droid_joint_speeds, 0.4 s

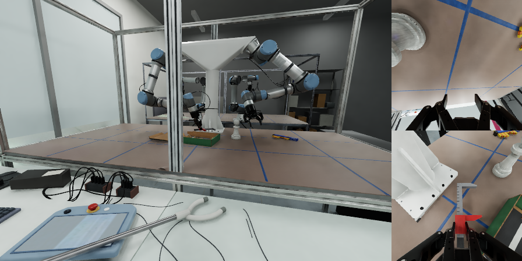R joints 21 -62 100 -68 119 -42, 252 -55 65, -21 31 -93, 83 56 0, 26. L joints -14 -85 -126 -93 -59 87, 380 400 133, 61 26 -74, -23 96 15, 75. Camera 1688 256 341, -95 -23 -20, -24 97 0

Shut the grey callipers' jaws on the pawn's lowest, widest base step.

[-0.11, 0.60, -0.43, -0.12, -0.13, 0.18, 1.00, 0.00, 0.00, 0.00, 0.00, 0.00, 0.00, 0.15]
